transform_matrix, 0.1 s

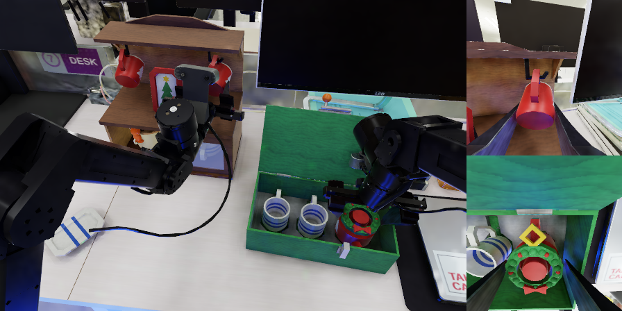R 352 -210 73, 13 0 -99, -8 -100 -1, 82. L 557 105 213, 97 -18 13, -18 -98 1, 54. Camera -17 -6 607, 68 8 -72, 12 -99 0
right matrix: 0.988 -0.078 0.135 0.352 -0.078 -0.997 -0.004 -0.210 0.134 -0.006 -0.991 0.073; gripper: 0.082
left matrix: -0.130 -0.182 0.975 0.557 0.034 -0.983 -0.180 0.105 0.991 0.009 0.134 0.213; gripper: 0.054

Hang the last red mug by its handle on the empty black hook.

right matrix: 0.988 -0.079 0.135 0.353 -0.079 -0.997 -0.004 -0.210 0.135 -0.007 -0.991 0.072; gripper: 0.081
left matrix: -0.129 -0.183 0.975 0.557 0.035 -0.983 -0.180 0.105 0.991 0.011 0.133 0.213; gripper: 0.046
